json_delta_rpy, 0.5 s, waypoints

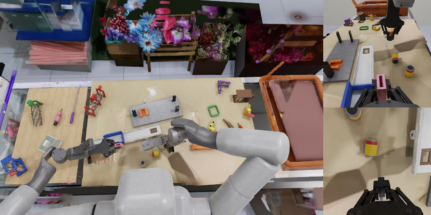R 294 -67 77, 6 18 -98, 96 25 11, 12. L 297 169 101, 21 -94 -25, -98 -22 -1, 16. Camera 41 -40 1125, 40 -1 -92, -3 -100 -1

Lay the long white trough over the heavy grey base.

{"right": {"position": {"x": 7.1, "y": -30.2, "z": 10.3}, "rotation": {"roll": -0.2, "pitch": -1.2, "yaw": 11.1}, "grip": 0.00}, "left": {"grip": 0.00}}
